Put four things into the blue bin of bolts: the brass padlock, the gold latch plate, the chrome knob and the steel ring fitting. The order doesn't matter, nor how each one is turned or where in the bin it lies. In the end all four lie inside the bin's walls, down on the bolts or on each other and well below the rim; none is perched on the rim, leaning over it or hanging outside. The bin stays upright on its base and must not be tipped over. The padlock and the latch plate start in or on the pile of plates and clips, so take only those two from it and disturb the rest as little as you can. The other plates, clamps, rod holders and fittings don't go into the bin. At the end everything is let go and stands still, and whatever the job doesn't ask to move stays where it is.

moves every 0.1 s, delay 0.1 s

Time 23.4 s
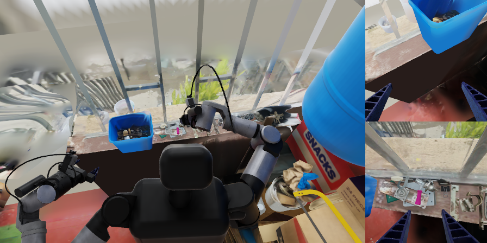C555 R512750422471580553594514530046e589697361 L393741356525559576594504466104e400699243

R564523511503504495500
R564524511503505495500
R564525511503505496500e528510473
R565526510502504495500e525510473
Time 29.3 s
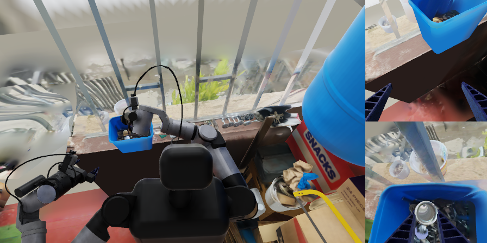C555 R433743418459569559591530529030e524700362 L393741356525559576594504466104e400699243

R496548499e499516498
R499536501e501507500
R502524502
R502512502500501500514
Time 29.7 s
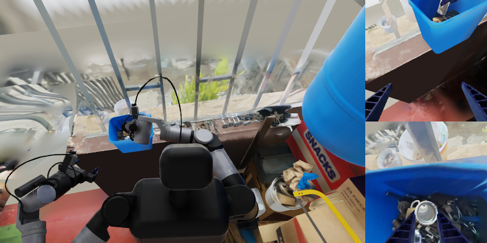C555 R432757418459570558591529529030e523705361 L393741356525559576594504466104e400699243

R501505501500500500512
R500501500500500501508
Re501495501
Re501494501
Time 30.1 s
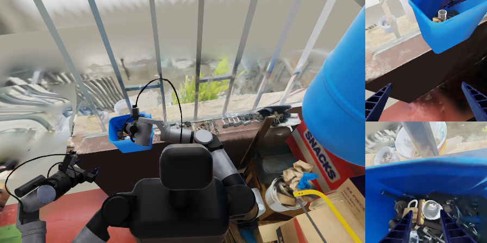C555 R432760417458570558591530528041e523706361 L393741356525559576594504466104e400699243

R501499503
hold
hold
hold
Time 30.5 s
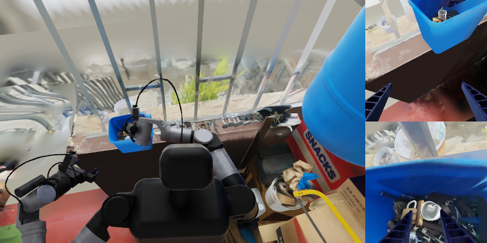C555 R432759418459569559591530529041e523705361 L393741356525559576594504466104e400699243

hold
hold
hold
hold
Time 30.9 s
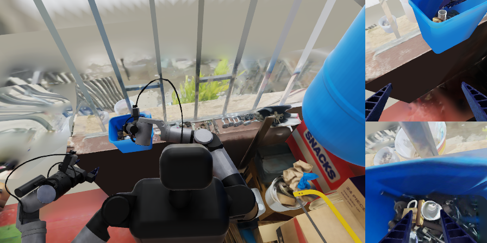C555 R432759418459570559591530529041e524704361 L393741356525559576594504466104e400699243

R502491500
R503482500
R504464500
R506452498
R512448494500499500511
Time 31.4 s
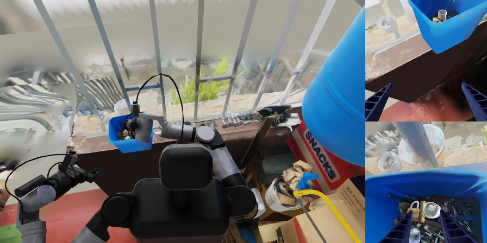C555 R435746418459570559591530528041e526698363 L393741356525559576594504466104e400699243

R517452489500499500511e520470507
R516465489501500500513e519475506
R514478490501500500508
R507492493500499500505
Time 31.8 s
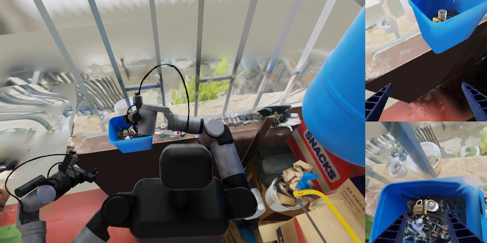C555 R441732414459570559591530528058e532689365 L393741356525559576594504466104e400699243

R501497498
hold
hold
hold
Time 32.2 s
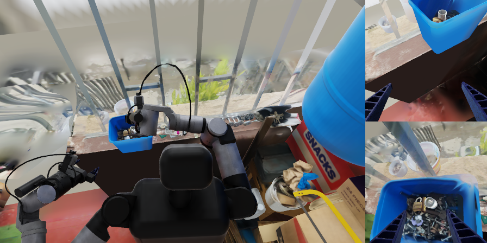C555 R442731414459570559591530528059e534689365 L393741356525559576594504466104e400699243

hold
hold
hold
hold
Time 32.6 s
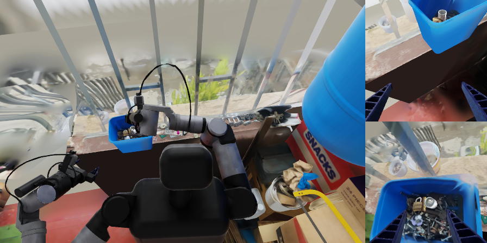C555 R442731414459570559591530528059e534689365 L393741356525559576594504466104e400699243

hold
hold
hold
hold
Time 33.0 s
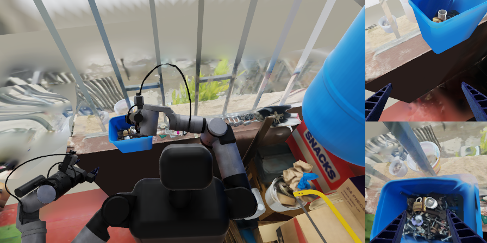C555 R442731414459570559591530528059e534689365 L393741356525559576594504466104e400699243

hold
hold
hold
hold
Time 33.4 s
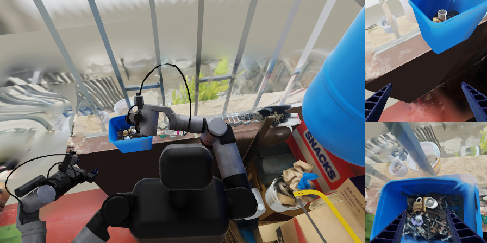C555 R442731414459570558591530528059e534689365 L393741356525559576594504466104e400699243

done
